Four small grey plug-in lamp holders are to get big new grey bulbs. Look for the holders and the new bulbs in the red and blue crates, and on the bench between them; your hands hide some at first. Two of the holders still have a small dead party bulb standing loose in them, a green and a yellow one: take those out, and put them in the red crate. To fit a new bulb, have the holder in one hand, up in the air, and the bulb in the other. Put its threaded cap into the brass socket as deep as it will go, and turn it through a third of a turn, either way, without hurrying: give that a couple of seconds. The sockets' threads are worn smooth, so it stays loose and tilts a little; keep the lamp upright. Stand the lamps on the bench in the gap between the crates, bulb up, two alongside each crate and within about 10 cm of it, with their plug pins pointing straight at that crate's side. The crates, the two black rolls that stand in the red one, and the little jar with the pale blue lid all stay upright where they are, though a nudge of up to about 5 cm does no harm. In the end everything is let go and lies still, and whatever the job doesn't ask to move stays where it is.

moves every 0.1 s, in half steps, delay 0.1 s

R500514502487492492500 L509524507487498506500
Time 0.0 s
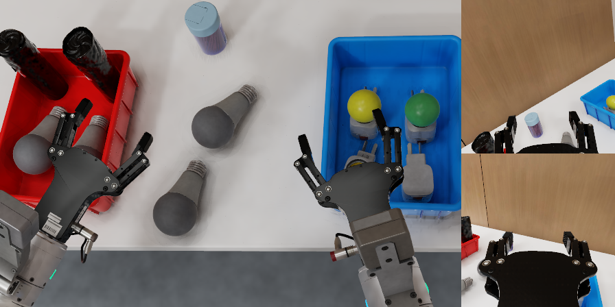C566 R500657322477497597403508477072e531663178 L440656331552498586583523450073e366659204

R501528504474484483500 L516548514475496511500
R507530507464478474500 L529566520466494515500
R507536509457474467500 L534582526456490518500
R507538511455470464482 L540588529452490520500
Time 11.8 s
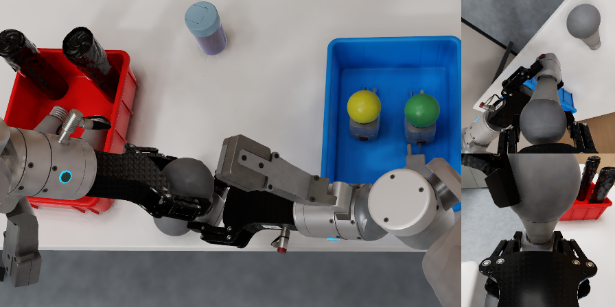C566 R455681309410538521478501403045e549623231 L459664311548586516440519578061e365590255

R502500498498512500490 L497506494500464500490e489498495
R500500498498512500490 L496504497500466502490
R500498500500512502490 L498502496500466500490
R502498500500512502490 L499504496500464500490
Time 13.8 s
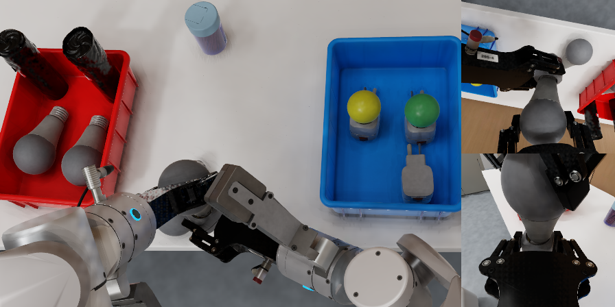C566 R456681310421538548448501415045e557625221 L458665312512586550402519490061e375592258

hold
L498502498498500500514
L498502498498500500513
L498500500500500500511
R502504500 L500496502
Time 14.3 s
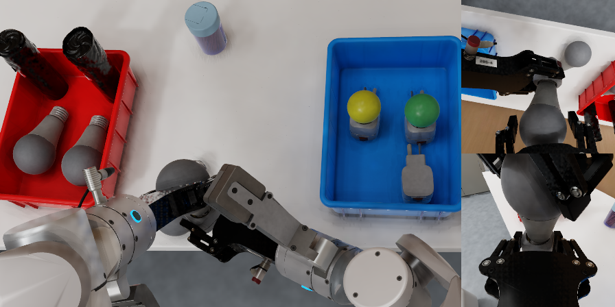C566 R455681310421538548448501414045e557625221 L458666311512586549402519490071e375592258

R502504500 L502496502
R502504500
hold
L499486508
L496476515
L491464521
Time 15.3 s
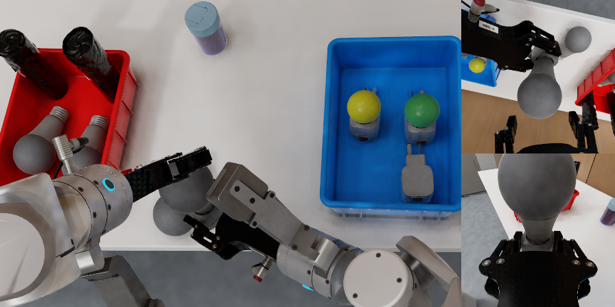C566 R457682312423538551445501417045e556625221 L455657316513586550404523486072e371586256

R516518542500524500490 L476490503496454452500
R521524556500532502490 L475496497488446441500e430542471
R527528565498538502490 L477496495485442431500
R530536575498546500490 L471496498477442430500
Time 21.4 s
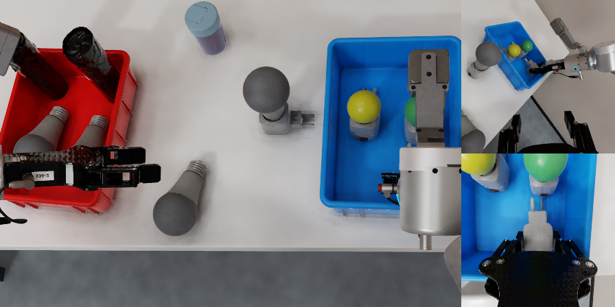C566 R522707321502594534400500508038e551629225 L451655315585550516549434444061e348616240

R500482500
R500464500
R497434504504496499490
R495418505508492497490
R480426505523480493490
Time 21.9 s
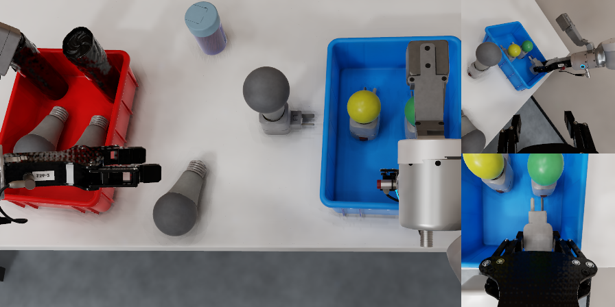C566 R522699320503594534400501506038e553627224 L451655315585550516549434443061e348616241

R470444502533468488490
R454462490540456483490
R448466489549450477490
R443472481551450475490
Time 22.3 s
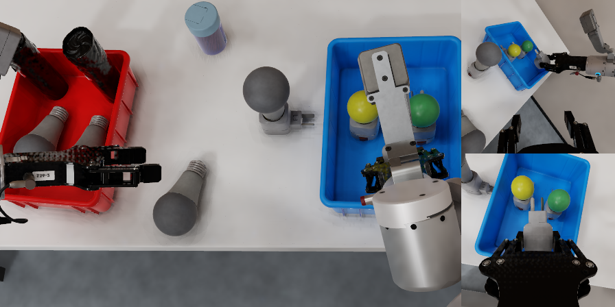C566 R515687322501580560402514483038e560625217 L451655315585550516549434443061e348616241

R441474479551450473490
R441476481553454471490 Le496488502
R443478481555460471490 Le496488502
R441482479552460463490 L496498502
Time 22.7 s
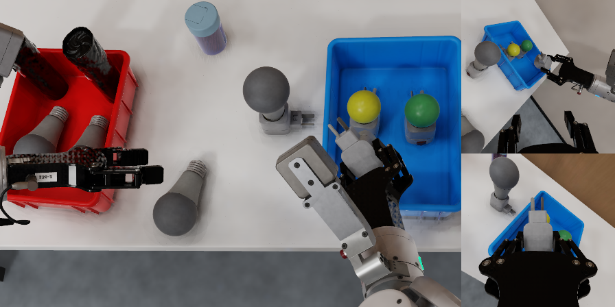C566 R504678321490549586419546465038e565623209 L451655315585550515549433444061e348616241

R441484481549462455490
R440480486549468445490
R438480488550472437490
R434480488552476435490
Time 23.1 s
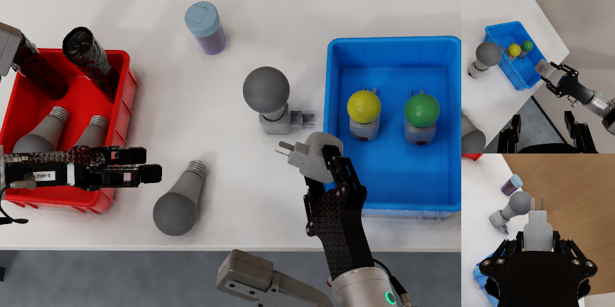C566 R492673318479519596453584473038e564625210 L451655315585550516549434443061e348615241

R436478490554480432490
R434482490556488434490
R434480490558494436490e453532538
R430484489558498436490e442538538
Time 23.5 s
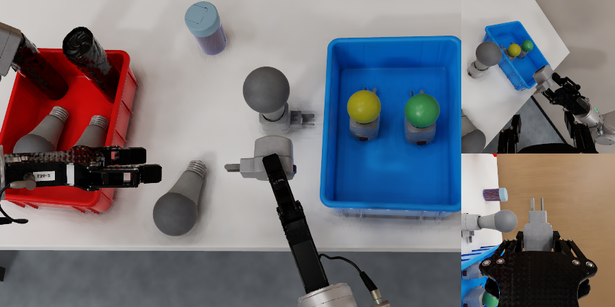C566 R479667316470491595502599511038e556628218 L451655315585550516549434444061e348615241

R434490490560504438490
R432490489561510442490
R432486491560514446490
R442486491547512460490
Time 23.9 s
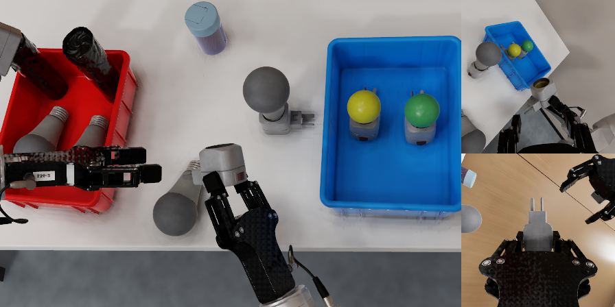C566 R465663313464464586545574550038e544636225 L451655315585550516549434444061e348615241

R459494495538514469490
R490502501520514483490e474560457
R505508505507510493490e485532476
R509506505
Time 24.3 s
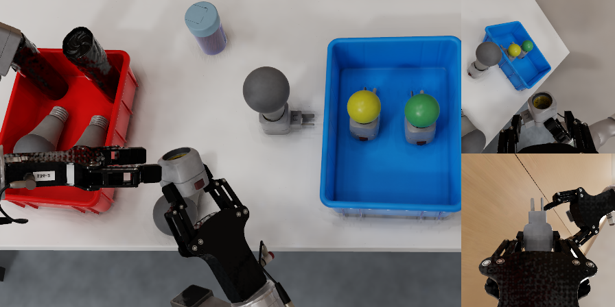C566 R458661312461452579560552561038e536645223 L451655315585550516549434444061e348615241

hold
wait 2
L517508504500498500500
L533518508
L539520503498498500500
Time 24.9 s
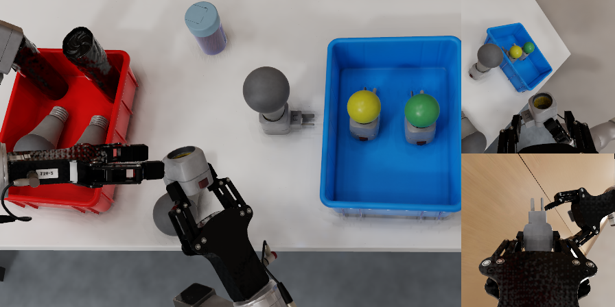C566 R458661312462452579560552560038e536646221 L453656317585550517550434444061e349615241

Re497520476 L533520502
Re496526470 L525514503
R508506503 L520512501498498500500
L514510502
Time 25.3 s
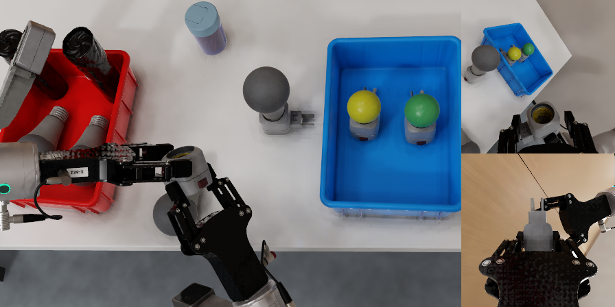C566 R458661313462452580560553560038e536649219 L458659318585550518551433445061e353617244

L514508498
Re495520476 L508504499500500500460
Re495520476 L504504499500500500460
R506504501 L502502498500500500460
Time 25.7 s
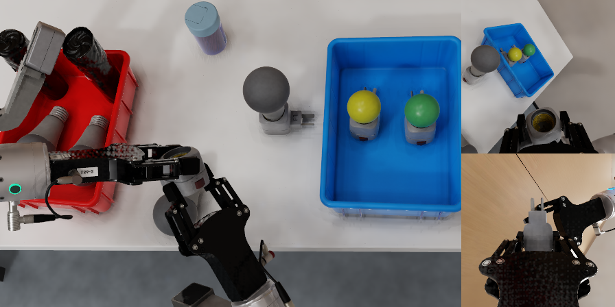C566 R457661312461452579560552561038e536650217 L460660318585550518551433446047e354618244

R504502503 L502500500500500500460
R504502503 L500500500500500500460
R504500501 L500500500500500500460
R504502501500502500514
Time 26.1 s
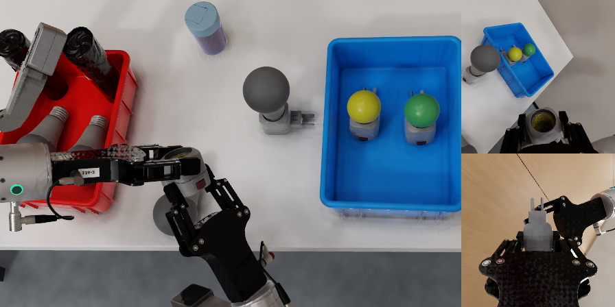C566 R458661312462452579560552561038e535651216 L460660318585550518551433446046e354618244

R504502501500502500514
R502500502500502500512
R496498499
R496498497
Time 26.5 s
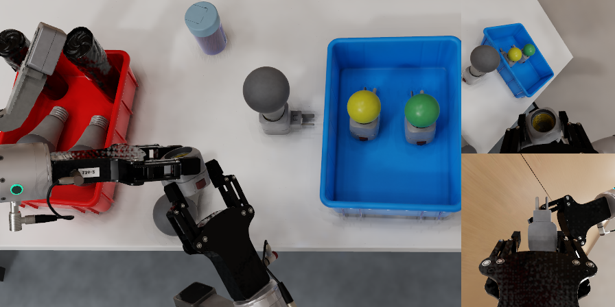C566 R459662313463453580561552559051e535651216 L460660318585550518551433446046e354618244

R496498497
R496498497
R501504490
R504508483
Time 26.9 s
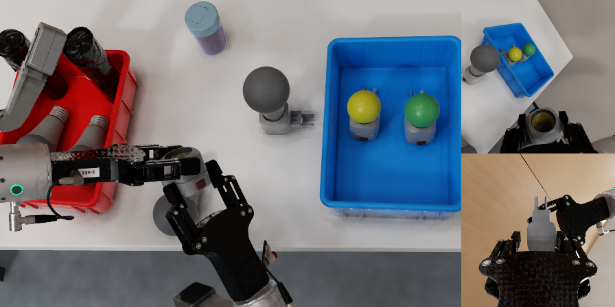C566 R459661312463452580561552560051e535651215 L460660318585550518551433446046e354618244

R513518472
R516522466e508522453
R513530464490494501500e519520443 L481502496518510498490
R518534467480490505500 L463502495536520497490
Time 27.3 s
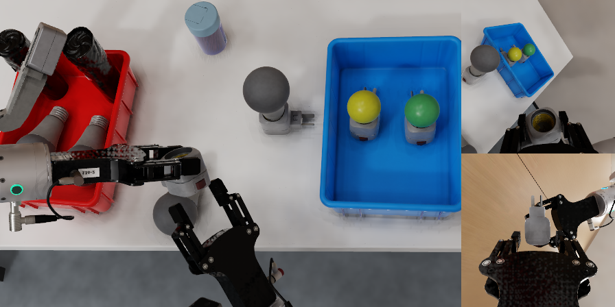C566 R460664307461453579560552560051e538653210 L460660318585549518550435443046e353618244

R504530483464480505500 L440508492552530497490
R490526499448472507500 L430506489562536496490
R482518504441468508500 L428512489558532496490
R479520507434468507500 L434512492552530497490
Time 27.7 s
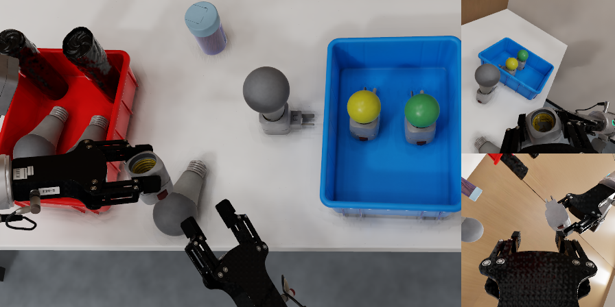C566 R460672305450477584548573549051e547648205 L448660316591539516531463412046e347616240

R479518509432472503500 L451508494538522499490
R479514513429476499500 L464506499528516498490
R480512515431480495517e516464528 L473504495524514499490
R480510517432484493517e497474539 L475506497522512499490
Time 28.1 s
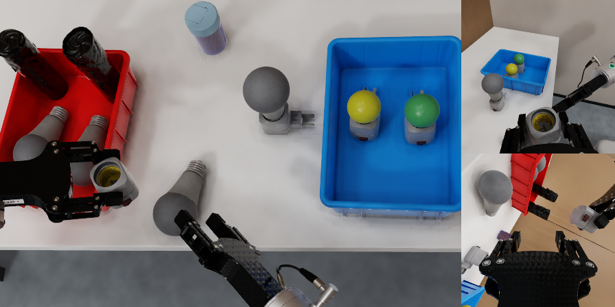C566 R455680306435521573541591510054e556638209 L439661315593534511516489402046e345616238

R478512517432492489511 L481502496516508498490
R477514521433496482500 L484504500510506499490
R475512521436500476500 L492502499506504499490
R477514525440504470500
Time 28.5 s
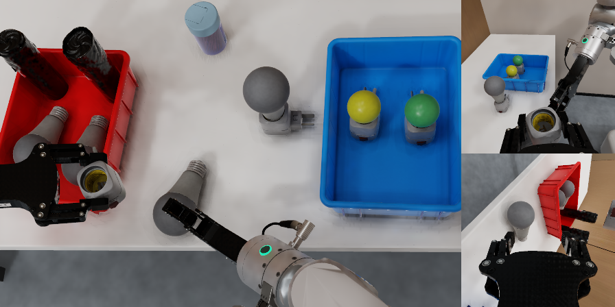C566 R452687307437562547551579465068e550634221 L435662314594533509510499400046e344616237

R475512523449508468500
R477514523455512466500
R476528517468508474500
R474534519484506482500
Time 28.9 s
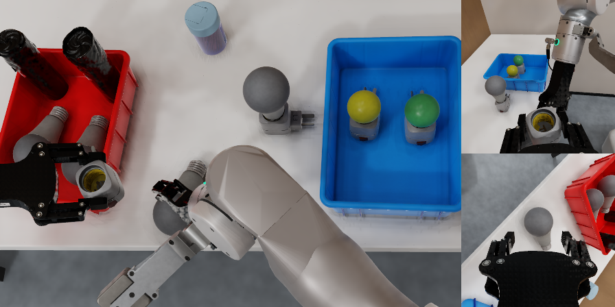C566 R447692310456587522562547437068e533629238 L435662314594532509510500400046e344617237

R491528509491504489500
R496508502
hold
hold
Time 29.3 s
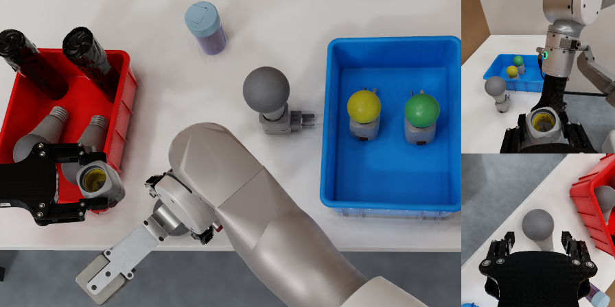C566 R445695312462591518563540433068e524628242 L435662314594532509509500400046e344617237

hold
R493526507
R481552512
R479558509
R483550506
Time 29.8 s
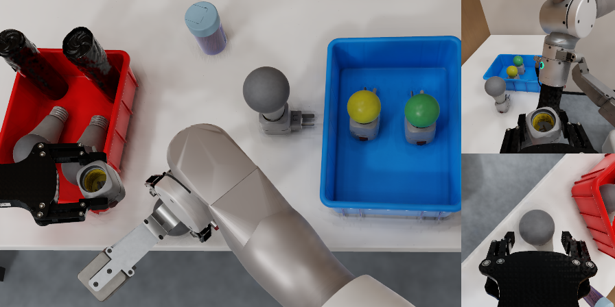C566 R443701314462591518563540433068e520629242 L435662314594532509509500400046e344617237

R489536506
R490526503
R494518503
R496514502
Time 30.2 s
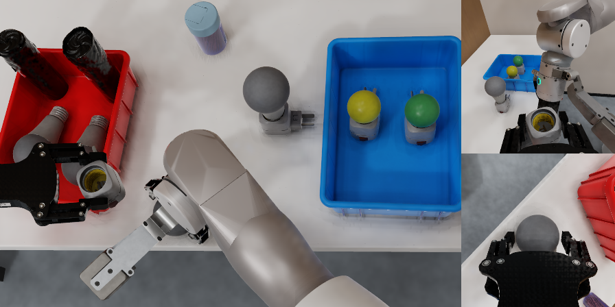C566 R441708315462591518563539433068e515630243 L435662314594532509509500400046e344617237

R498508500500498500460
R498504498500498500460
R500502500500500500460
R500502500500500500460
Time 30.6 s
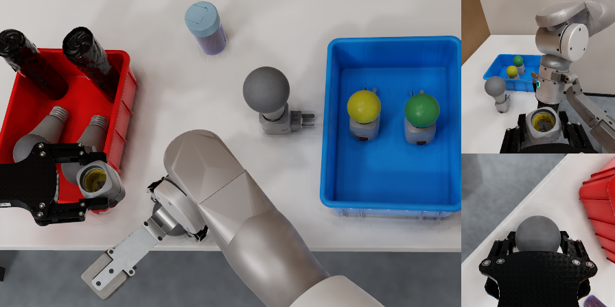C566 R440709316462591517563540434060e514631243 L435662314594532509509500400046e344617237

R500502500500500500460
R504486498
R507468495
R513434492
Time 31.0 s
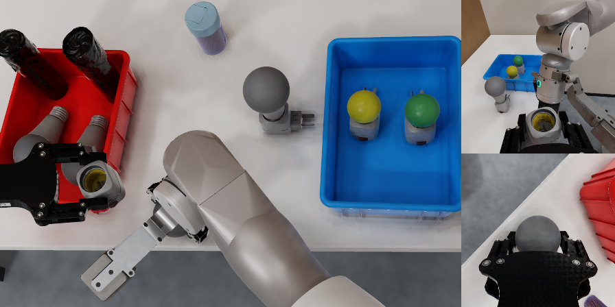C566 R441708315462591517564539433060e515630243 L435662314594532509509500400046e344617237

R517408492
R517402494492510513490
R516408496481518525490e548470500
R522412499470528536490e546474496
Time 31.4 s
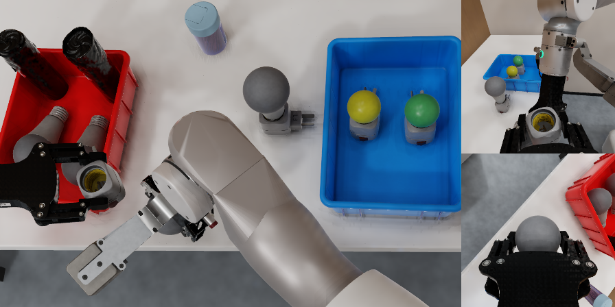C566 R443692312457589513558538428060e524627242 L435662314594532509509500400046e344617237

R531412502463532539490
R530414500456538546490
R528416500452540551490
R530422500452540551490 L502528500500502500490
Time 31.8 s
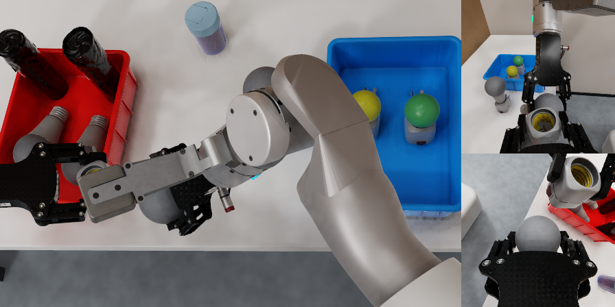C566 R447674310433574501527527408060e532625240 L435662314594532509509500400046e345617238

R530422500452542551490e548512468 L502554500500504500490
R528424496452540551490e551514461 L535572493496508502490
R532430496454538546490 L567572489496510502490
R524438495459534542490 L595558484498512500490
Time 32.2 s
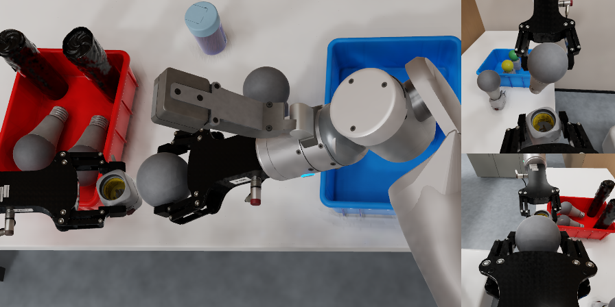C566 R452657310410544503494495400060e540629233 L440672314594533505505500400046e351621240

R522448495464528537490 L597548485498510502490
R514490496479516523490 L585534489500508500490
R510528497489510511490 L569528491500506500490
R504524499495506507490 L536518495
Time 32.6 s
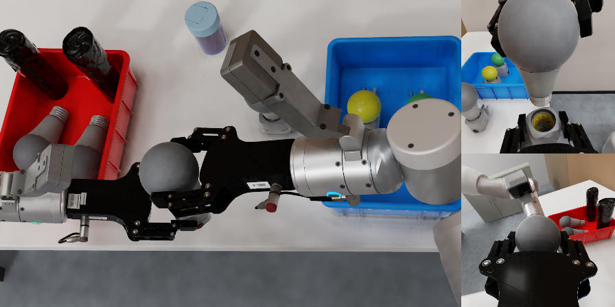C566 R455651309404525512481471406060e544635226 L458680311594533499499500400046e363626246

R502508500 L510506499
R502494502 L496502502
R500494502e504492503
R500494502
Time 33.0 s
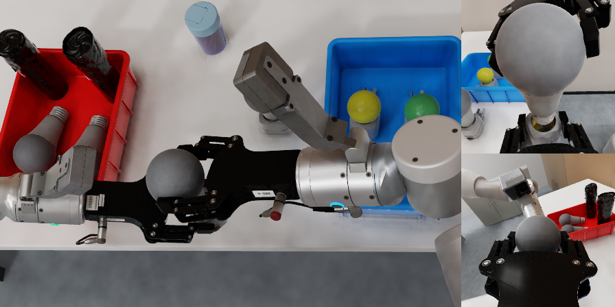C566 R456653309404524513480469407060e544637224 L461682310594533498498500400046e366627247

hold
hold
hold
hold
hold
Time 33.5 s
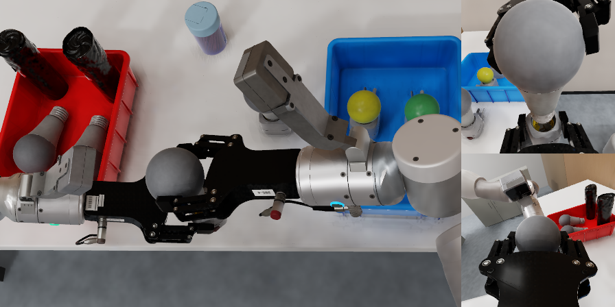C566 R456653309404524513480469407060e545636224 L461682310594533498498500400046e366627246

hold
hold
R504508498
R506514497
R506522497
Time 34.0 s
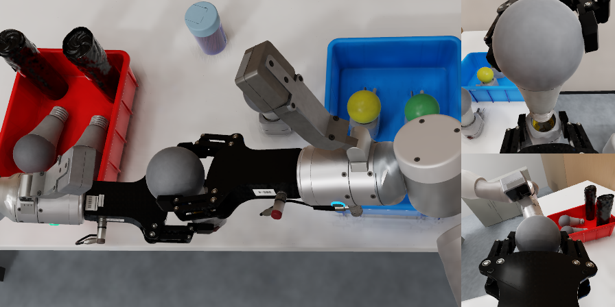C566 R456653309404523513480470407060e545636224 L461682310594533498498500400046e366627246

R504524499
R500526500
R498524498
R498518496
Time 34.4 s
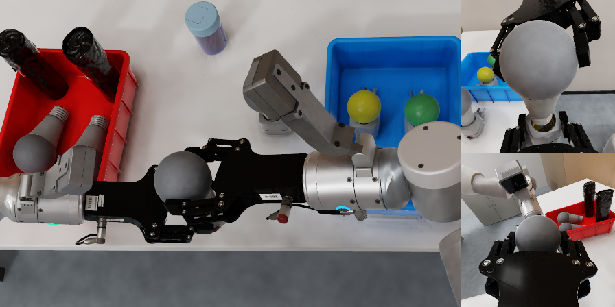C566 R457657309404523513480470407060e545637224 L461682310594533498498500400046e366627246

R500514498
R500518500e501494504
R500518500e503492506
R502516500
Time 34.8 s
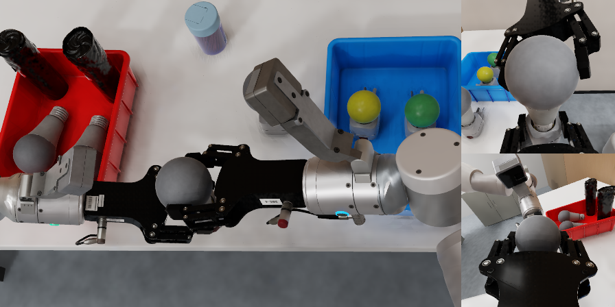C566 R456660309404523513480469407060e544637224 L461682310594534498498499400046e366627246

R502514502
R502510502500508500490 L502498500500496500490
R500506500500516500490 L502498502500490500490
R499504496500524500490 L500500498500486500490
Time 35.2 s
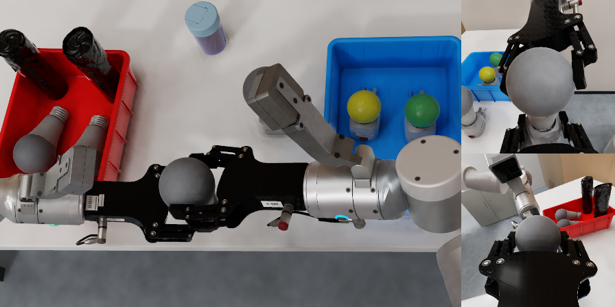C566 R457662310404523517476470408060e546638222 L461682311594534500500500400046e365627246

R499504496498530500490 L500502498500482500490
R501504494498530500490 L499502496498480500490
R501504492500530500490 L499500496498480500490
R501502494500532500490 L499500496500480500490
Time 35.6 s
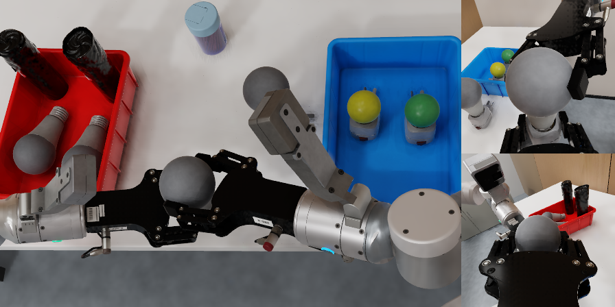C566 R457662310410523538456470415060e550642212 L461682312593534513514500401046e358627242

R501502494498532500490 L499500496500480498490
R501502494498532500490 L499500496500480498490
R501504494500532500490 L500502498498480500490
R499504496500532502490 L500502498498480500490
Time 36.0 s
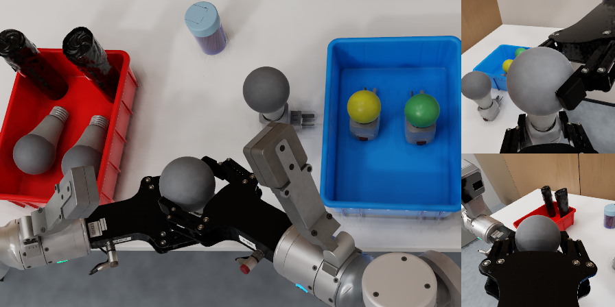C566 R457662310422524558437470428060e551647203 L461682312590533527528500404046e353628238

R499502496498532502490 L498500498500480500490
R499502496498532500490 L498500496500480500490
R499502496500532500490 L498500498500480500490
R500502498500532502490 L498500498500480500490
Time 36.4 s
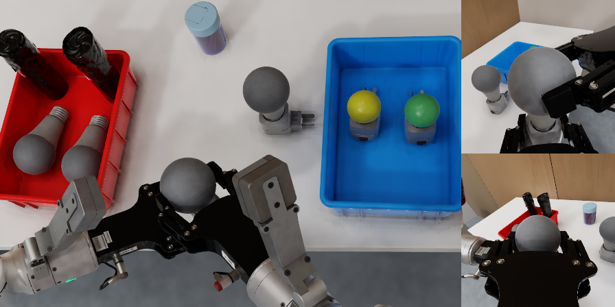C566 R457662311439523575422470445060e547652196 L461682312586533540542500409046e350629235

R498504498498532502490 L498502498498480500490
R498504496498532500490 L498502498498480500490
R498504496500532500490 L498502498500478500490
R498504498500532502490 L498502498500478500490
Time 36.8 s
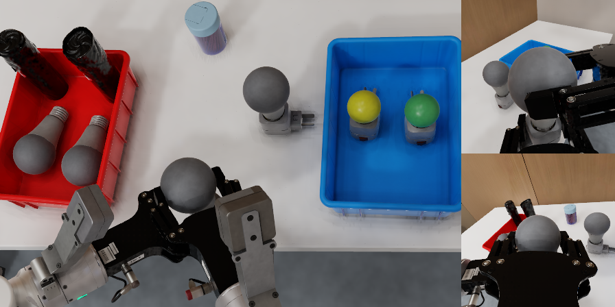C566 R458662311458523588411470466060e539658193 L461681313579533552555499416046e349630233

R498504498498532502490 L496502499500480500490
R500502498498532500490 L498500498500480500490
R500504498498532500490 L498502498498480500490
R498506498498528500490e437520494 L498504498498482500490
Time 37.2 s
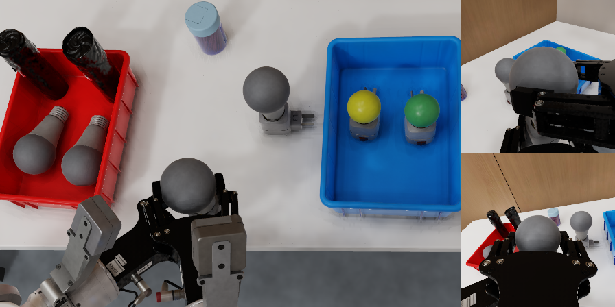C566 R458661311480523595405470488060e528663192 L461681313571533563567499426046e349633231

R498506500498522500490e445516495 L498504498500486502490
R498506500498512502490 L498502498500492502490
R498504500
hold
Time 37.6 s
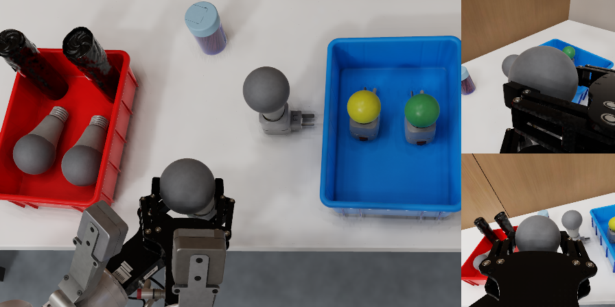C566 R458662311492523597405469500060e519666191 L460682313565533568572499431046e350635230

hold
hold
hold
hold
hold
